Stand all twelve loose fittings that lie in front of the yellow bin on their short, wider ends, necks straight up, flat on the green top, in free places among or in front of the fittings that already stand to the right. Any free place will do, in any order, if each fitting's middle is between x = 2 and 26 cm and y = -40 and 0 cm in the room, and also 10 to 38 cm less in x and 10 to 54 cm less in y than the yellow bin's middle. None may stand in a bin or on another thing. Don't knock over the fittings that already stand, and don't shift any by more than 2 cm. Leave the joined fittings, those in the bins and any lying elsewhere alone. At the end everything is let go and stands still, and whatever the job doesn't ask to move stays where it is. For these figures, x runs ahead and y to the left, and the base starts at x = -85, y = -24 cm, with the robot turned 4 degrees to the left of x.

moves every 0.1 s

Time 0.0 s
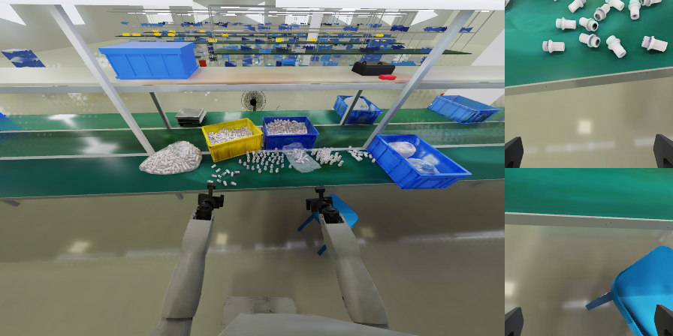C546 R593687361511561579599483499089e582656209 L441684363491559580599515501089e450656210 E500547

R500490500502500500500 L499500495499506505460 B500500499 E499499
R501482499504500500500 L501500490498513510460
R500476500505499500500 L495500485497516514462
R501477498505499500500 L491501482497515514482
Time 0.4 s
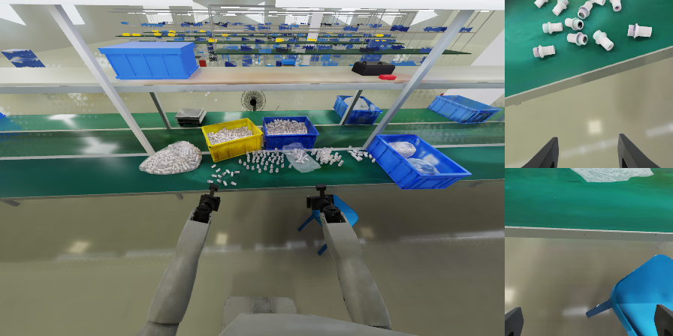C546 R592680361510557581599483499089e582656209 L442683359497561580595526484039e438654207 E500547

R502477498505499500500 L492501479497515514500
R502477498505499500500 L493500477497516514500
R501477499505499500500 L495501474497516513500
R502476499505500500500 L493501474497516514500
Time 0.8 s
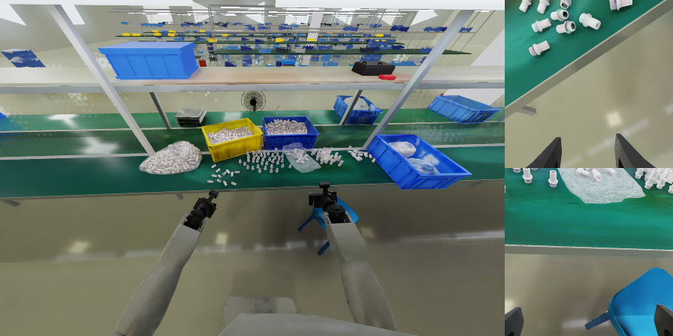C546 R592671361509552585599483499089e583656207 L440683351502564577583541464037e419647202 E500547

R502476499505500500500 L494502474497516514500
R501476499505499500500 L495502475497516513500
R501477499505499500500 L494501475498516513500
R502477498505499500500 L494502474498516513500
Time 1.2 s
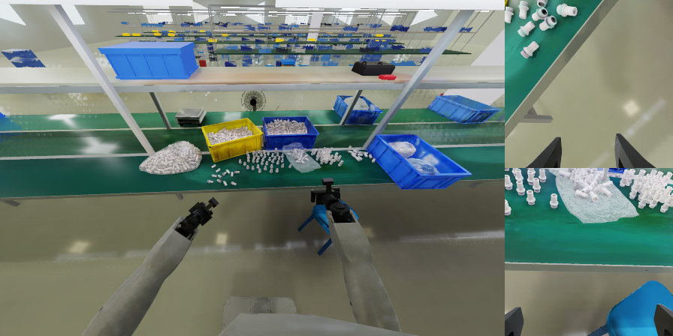C546 R592662362508546588599483499089e584656207 L438683342507567574565553446037e402637198 E500547

R502486498503500500500 L495503474497516513500
R501495498 L496503474497516513500
L496503475497517514500
R501501499 L495503475497517514500
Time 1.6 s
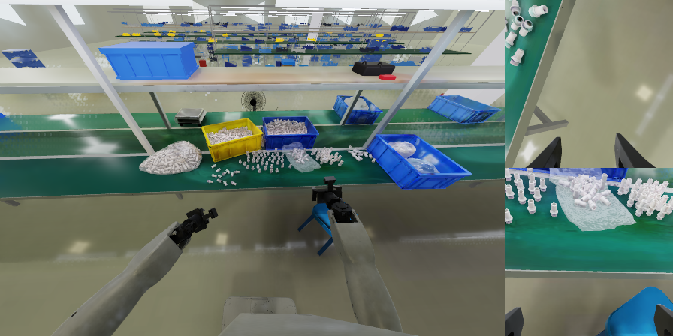C546 R592659362508544589599483499089e584656206 L437684332510572569541560431037e388626197 E500547

R501501498 L495503475497516513500e471470498
L495503475497516513500e474470499
L496505474497516513500
L497506473496516512500
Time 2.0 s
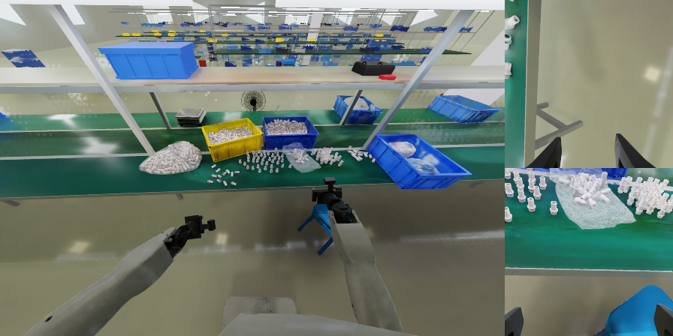C546 R593659361508545589599484499089e584656206 L435685323511576564514562423037e377614197 E500547

L495504474497516513500
L495503475497516513500
L496505474496517513500
L496505475496516512500
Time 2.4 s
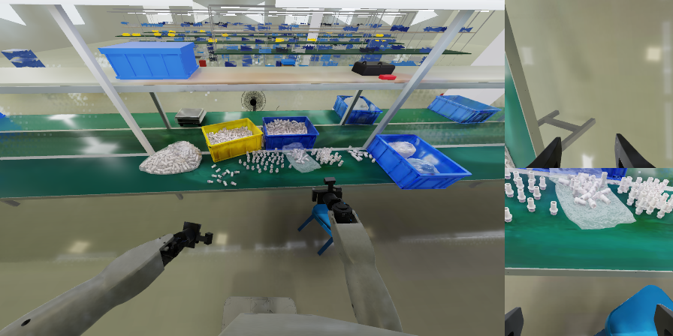C546 R593659361508545589599484499089e584656206 L434687313510581557486558420037e369603199 E500547

L496505476497516512500
L496504476498516512500
L496505475497516513500
L496505476497516513500
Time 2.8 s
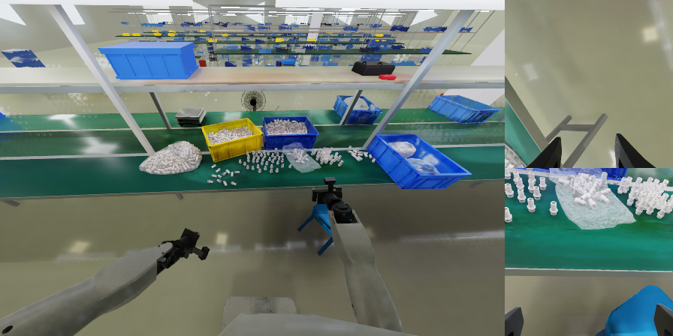C546 R593659361508545589599484499089e584656206 L432689304507585552459550424037e364594201 E500547

L497505477497516512500
L496504478497516512500
L496505479497516512500
L497505480497516512500
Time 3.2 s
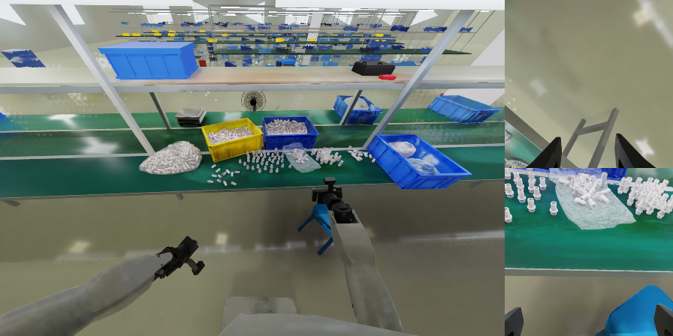C546 R593659361508545589599484499089e584656206 L430691295503588547435538434037e362588203 E500547

L498505482497516512500
L499504485497516512500
L500502492498509507500
L500501493498509507500
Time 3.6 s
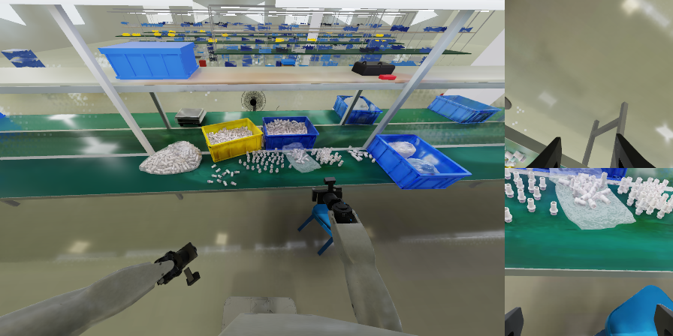C546 R593659361508545589599484499089e584656206 L430692290499590544420525446037e361587204 E500547

L500503490497512508500
L501502493498510507500
L500502493498509507500
L500502493498512509500
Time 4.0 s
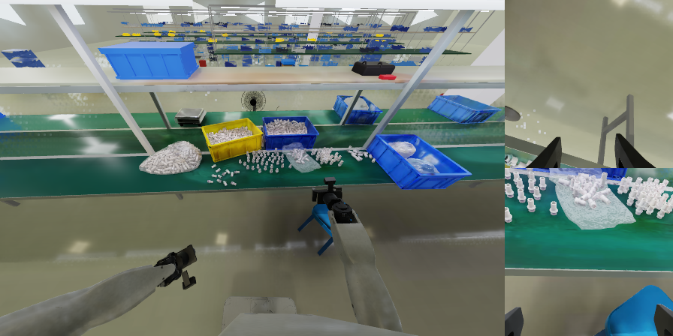C546 R593659361508545589599484499089e584656206 L429693288494591542411514457037e361587204 E500547

L502502493498510507500
L502502494498511508500
L501503493497514510500
L502502495498509506500
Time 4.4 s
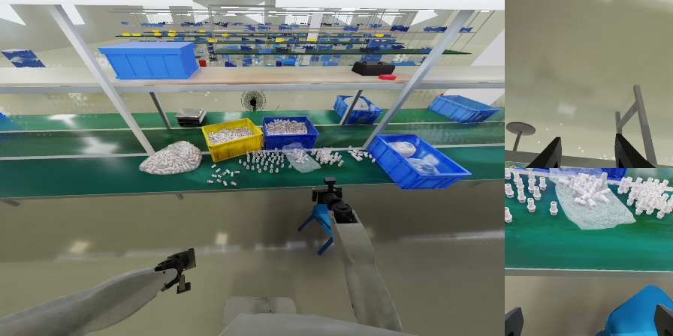C546 R593659361508545589599484499089e584656206 L428694285489591540404501472037e362587204 E500547

L504501497499503501500
L503501498
L502501499
L502501499
L502501499
L502501498
hold
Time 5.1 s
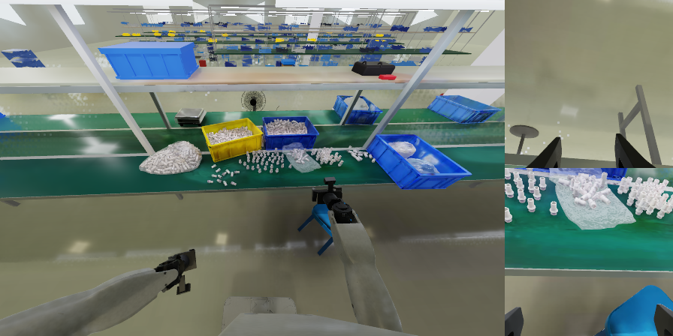C546 R593659361508545589599484499089e584656206 L428694285489591540404500474037e362587205 E500547

hold
Le499498506
Le498495511
L499498504e497492514
L496495508e497491515
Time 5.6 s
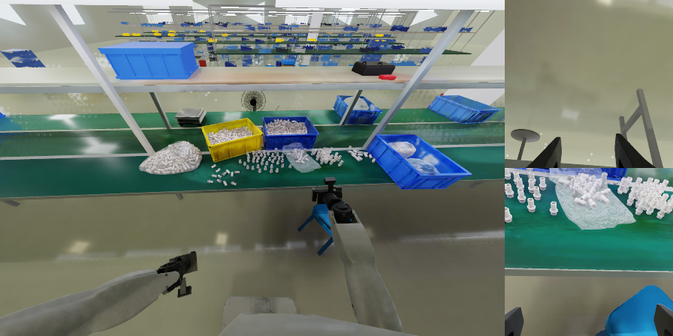C546 R593659361508545589599484499089e584656206 L429694284490591539403500474037e361586207 E500547

L497496506e497491515
Le497492514
Le498492514
Le498492514
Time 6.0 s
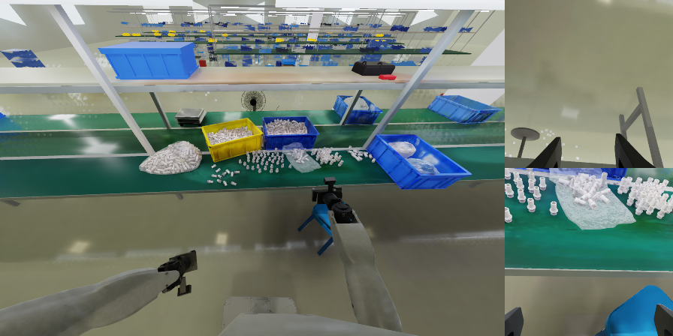C546 R593659361508545589599484499089e584656206 L429694284490592539403500474037e360584211 E500547

L498498504e498492515
L498499502e498492514
L498500500e499492514
Le499493513
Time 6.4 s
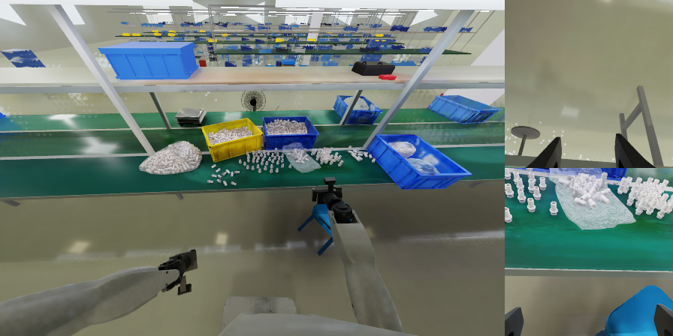C546 R593659361508545589599484499089e584656206 L429694285490591540403500474037e360582215 E500547

Le499493513
Le499493513
Le499493513
Le499493513
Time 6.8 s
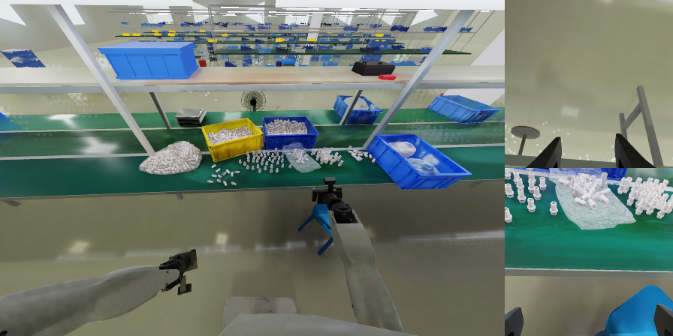C546 R593659361508545589599484499089e584656206 L429694285490591540403500474037e360579218 E500547

Le500493513
Le500493514
Le500493514
Le500493514
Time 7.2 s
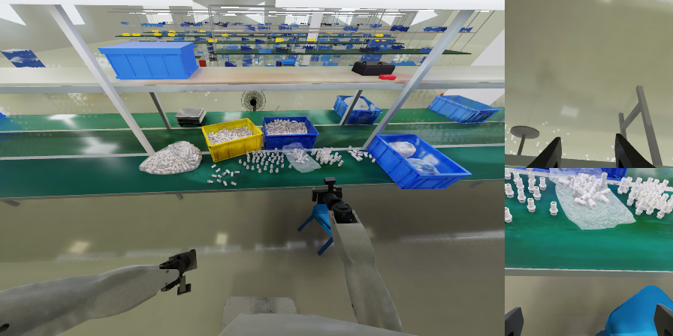C546 R593659361508545589599484499089e584655206 L429694285490591540403500474037e359577221 E500547

Le502489516
Le504487516
Re499475496 Le506486516
Re498469496 L500500495e507484515
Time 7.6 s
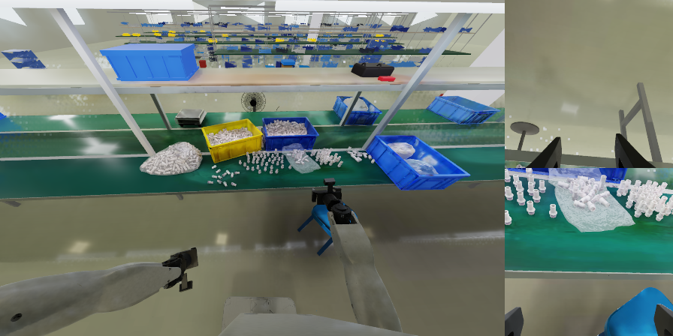C546 R595657363510544589599484497089e583651207 L429692292491591541403501476037e359573232 E500547

Re498470496 L499499491e506483512
R499498500 L499499496e506485511
Le506490510
R500504500e497479498 L500503501e507492510
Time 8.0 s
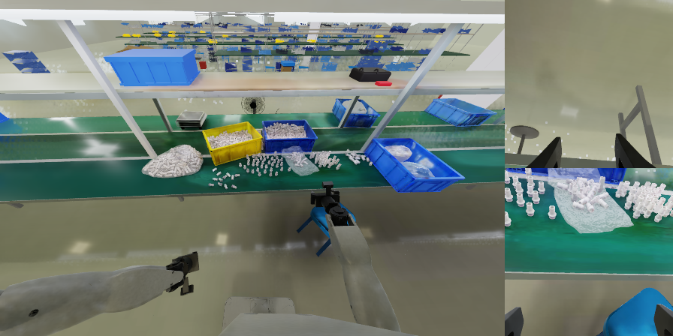C546 R592663362510544589599483498089e581651206 L426698289490591540403500475037e358576231 E500547

R500505499 L500503499e507493510
R499502499 L500502496e506493507
Re498482499 L499504497e506494506
R499503501e498480499 L499504499e507494508
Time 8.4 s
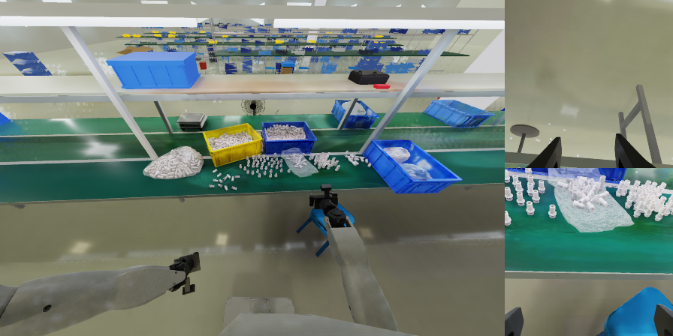C546 R595671363509544589599484498089e584653206 L429706289490591540403500475037e363581233 E500547

Le507493508
R500498500 L502498500e505493506
Le505495505
Re498484500 L499502501e506495506
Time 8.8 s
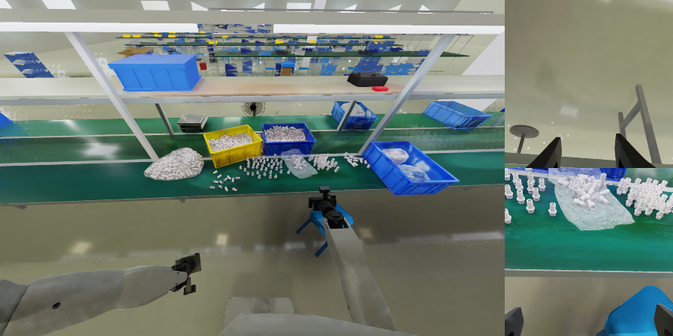C547 R595674360509544589599484498089e583653203 L429709286490591540403500475037e363583232 E500547

Re498481500 L500502500e507494507
Le507493507
R500497500 L501498499e505493504
Le505495504
